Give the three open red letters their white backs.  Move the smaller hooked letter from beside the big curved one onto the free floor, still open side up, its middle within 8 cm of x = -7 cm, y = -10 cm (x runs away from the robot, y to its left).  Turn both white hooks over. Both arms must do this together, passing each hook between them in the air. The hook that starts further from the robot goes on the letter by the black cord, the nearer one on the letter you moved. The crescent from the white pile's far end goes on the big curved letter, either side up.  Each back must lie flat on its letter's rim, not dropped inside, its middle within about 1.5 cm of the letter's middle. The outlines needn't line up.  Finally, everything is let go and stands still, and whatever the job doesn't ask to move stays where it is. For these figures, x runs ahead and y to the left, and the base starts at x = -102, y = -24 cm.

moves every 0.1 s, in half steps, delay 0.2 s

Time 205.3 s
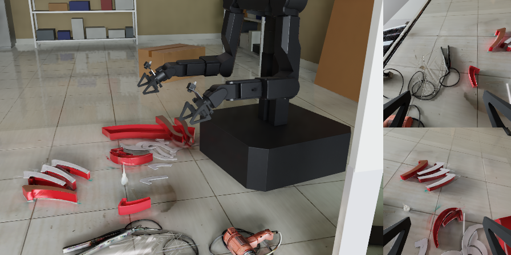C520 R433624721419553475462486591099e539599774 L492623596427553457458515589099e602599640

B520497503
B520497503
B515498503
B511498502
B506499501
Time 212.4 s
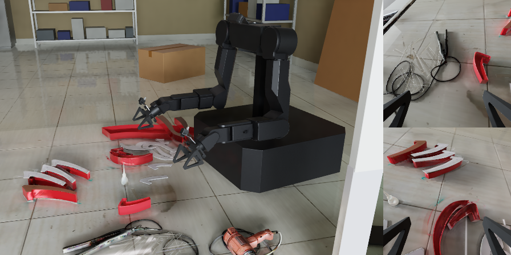C520 R427669718420554475462486591099e532643770 L487667593428553456457515589099e595644638

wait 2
R504508500501502494500
R511516496502504487500
R527534491501508474491
R540552486503512461491
R551564471503516453486
R554572471504518446491
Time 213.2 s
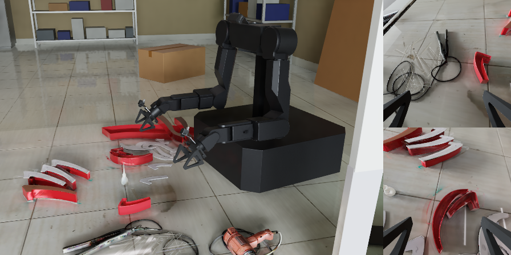C520 R432676720430569482465488593090e532644768 L487667593428553456457515589099e596644638

R557582474505518443486
R559588479506518441491
R559588479506518441486
R557588483506520441491
R550588484506516450490
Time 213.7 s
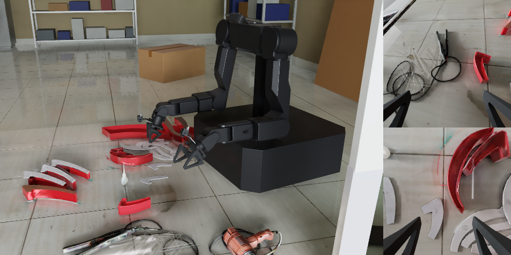C520 R447694715470595496478498597066e529644756 L487667593428553456457515589099e596644638

R545588486505514458495
R536586491503508470500
R527584491500504482500e468490487
R521574493499502488500e470492492
R515564501503498493500
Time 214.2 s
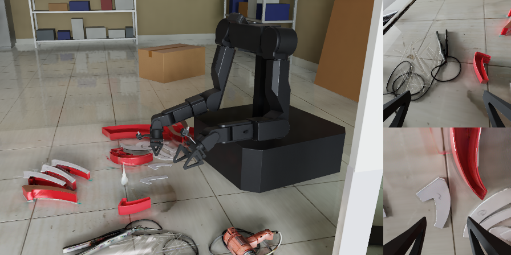C520 R454714712497600499488501599056e521642748 L487667593428553456457515589099e596644638

R508546506503500495500
R506532505503500495500
R505518503
R504508502
R502504501
